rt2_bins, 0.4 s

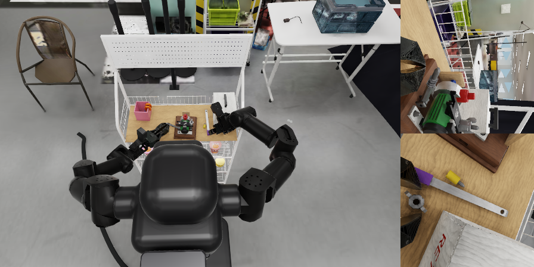R 532 -178 33, 37 17 -91, 43 -90 0, 35. L 556 100 64, 74 -66 -14, -67 -74 -1, 0. Camera -196 -49 1268, 50 -3 -87, -3 -100 2

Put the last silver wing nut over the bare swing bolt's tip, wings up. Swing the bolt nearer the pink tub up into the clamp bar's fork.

0 128 128 128 128 128 128 170 128 128 128 128 128 128 255
